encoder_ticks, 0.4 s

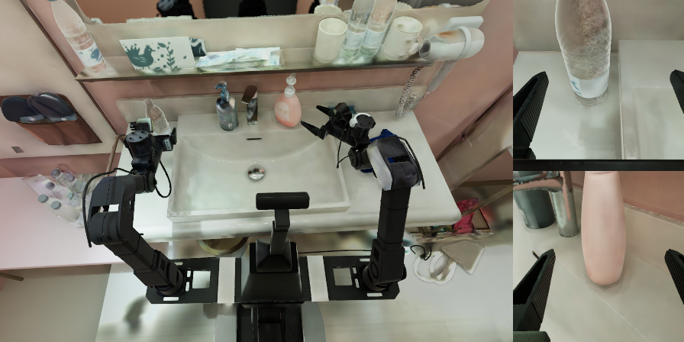R joints 6 124 -57 -69 43 1, 497 -152 155, 63 78 -1, 78 -63 0, 88. L joints 4 94 -39 -39 0 2, 427 369 168, 94 7 -32, 8 -100 0, 96. Camera -152 41 879, 51 1 -86, -1 -100 -1
2117,3458,1403,1260,2541,2064,88,2098,3115,1603,1609,2048,2065,96

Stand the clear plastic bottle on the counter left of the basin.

2117,3458,1403,1260,2541,2064,88,2128,3133,1606,1598,2056,2062,97
